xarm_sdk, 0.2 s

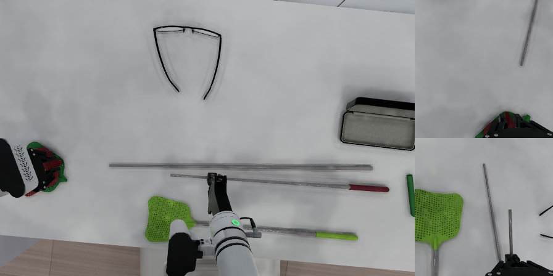R 329 3 70, 43 17 -89, 90 -14 41, 4. L 351 353 38, 8 -25 -97, -95 -32 0, 19. Camera 454 -5 860, -5 2 -100, 1 -100 -2
right.set_servo_cartesian([328.7, 3.4, 69.7, 155.4, -12.5, 86.7])
right.set_gripper_position(56)
left.set_servo_cartesian([351.1, 353.2, 38.3, -180.0, -15.0, -71.4])
left.set_gripper_position(259)

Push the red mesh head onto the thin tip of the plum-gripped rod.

right.set_servo_cartesian([328.5, 3.3, 69.7, 155.4, -12.4, 86.8])
right.set_gripper_position(0)
left.set_servo_cartesian([353.9, 344.8, 34.5, -180.0, -14.8, -71.9])
left.set_gripper_position(273)
